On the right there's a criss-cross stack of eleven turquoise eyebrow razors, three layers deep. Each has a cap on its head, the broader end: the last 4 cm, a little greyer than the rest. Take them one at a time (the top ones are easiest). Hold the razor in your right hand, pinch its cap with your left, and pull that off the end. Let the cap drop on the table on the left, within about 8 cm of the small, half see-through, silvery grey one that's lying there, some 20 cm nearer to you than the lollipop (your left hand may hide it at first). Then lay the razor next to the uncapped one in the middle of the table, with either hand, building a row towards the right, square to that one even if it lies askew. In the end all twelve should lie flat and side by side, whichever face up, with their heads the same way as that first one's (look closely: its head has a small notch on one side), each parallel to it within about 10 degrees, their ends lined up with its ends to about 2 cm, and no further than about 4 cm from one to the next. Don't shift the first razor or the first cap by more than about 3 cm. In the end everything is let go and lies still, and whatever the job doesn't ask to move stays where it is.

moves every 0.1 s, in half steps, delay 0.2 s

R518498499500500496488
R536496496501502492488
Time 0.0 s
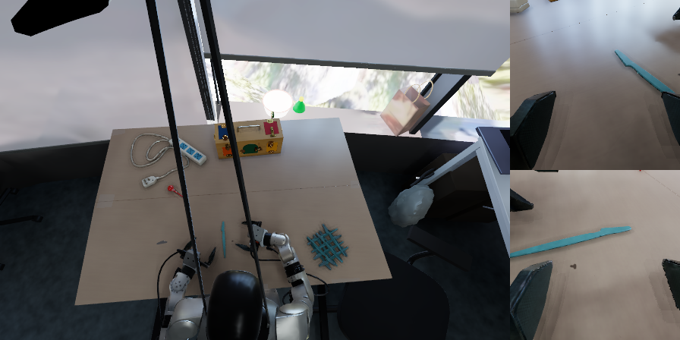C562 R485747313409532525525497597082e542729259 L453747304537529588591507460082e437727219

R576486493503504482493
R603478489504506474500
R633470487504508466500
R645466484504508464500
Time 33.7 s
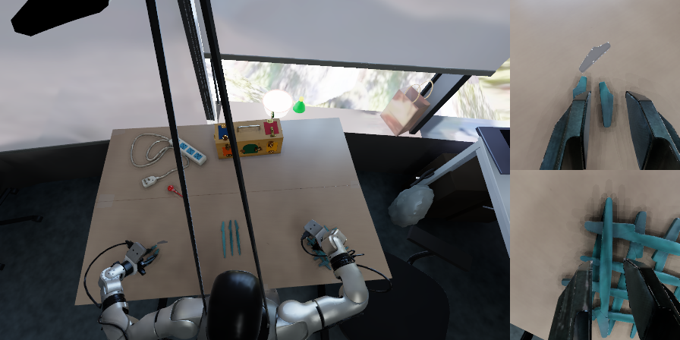C562 R561750303489599511574501567023e568689259 L404750295543570557580499441027e411702236

R496514500
R496506498498500502477
R496506496498500502477
R496506494498500502490
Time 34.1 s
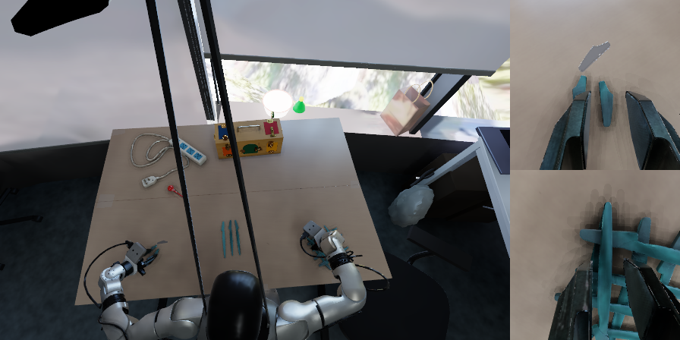C562 R561754304489599512574500567011e568692260 L404751295543570557580499440027e411702236

R496504496498500502492
R496504496498498502492
R498504496498500502492
R498490496 L502488500
R498474498 L502476500
R474446498509492507492 L530460506508510495500
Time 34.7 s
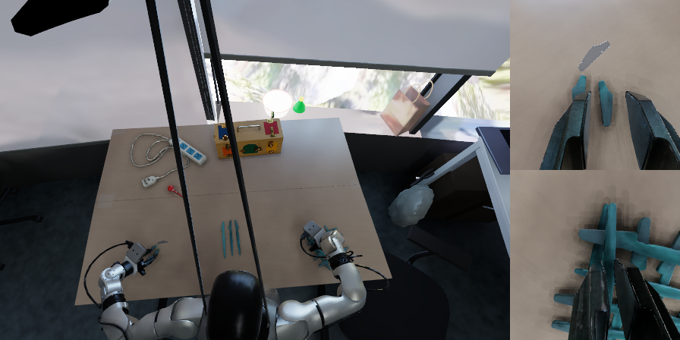C562 R562754304489599512574500567008e568691260 L404751295543570557580499440027e411701236

R454424499519486517492 L559448516518522493500
R412418500532474532492 L598452519525536486500
R382424502541466545492 L622462520529542482500
R362428503546460555492 L637470517528546476500
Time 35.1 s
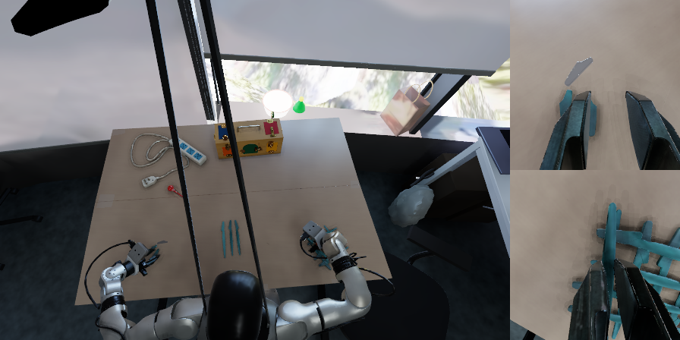C562 R557745303482597516571502570008e570687256 L410746295550567555575498434027e411699234

R356428508546460559492 L643476512526550474500
R354426508544460563492 L641482508524550472500
R358428506540460563492 L641486504520552473500
R362430503537462566492 L640488502516552473500
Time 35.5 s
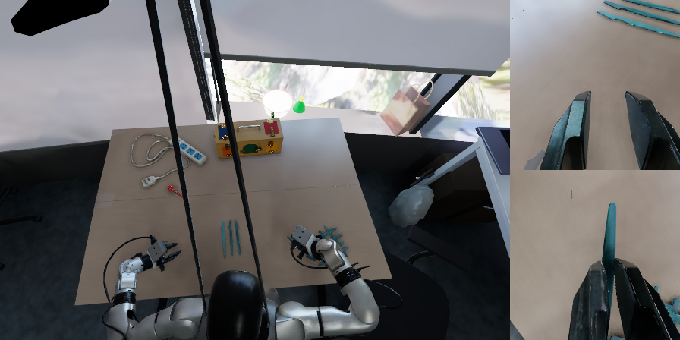C562 R532734302444577530551504586008e571684249 L436740299575546547551504414027e412705236

R364432501533462568492 L642490498512554471500
R370434499527464566492 L642490496508554469500
R376436498524464564492 L640492496506554470500
R392446499518468557492 L620496496502546476500
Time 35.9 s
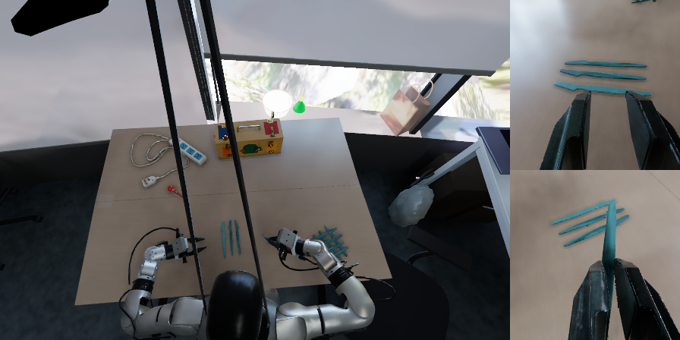C562 R510724302415545527531503595008e570691252 L458736302592528528527508404027e414713245

R406454496514470551492e451586549 L604500495501540480500
R434468499508478536492 L574502493499530486500
R456476499506486524492 L552500494499522490500
R482486501505494510492 L526500494500512496500
